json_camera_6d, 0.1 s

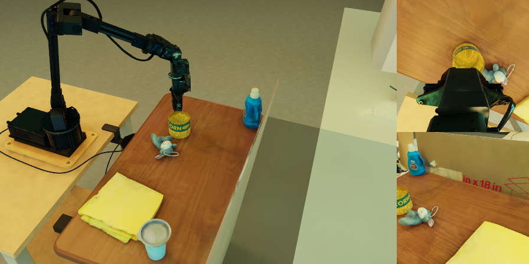R -60 -77 1042, 1 78 63, 15 62 -77, 22. Camera 730, 0 -74 -67
{"arm": {"position": [-0.060, -0.077, 1.042], "rotation": [0.988, -0.100, 0.115, 0.152, 0.622, -0.768], "gripper": 0.022}}

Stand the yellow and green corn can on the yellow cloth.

{"arm": {"position": [-0.059, -0.081, 1.054], "rotation": [0.986, -0.115, 0.121, 0.167, 0.647, -0.744], "gripper": 0.022}}
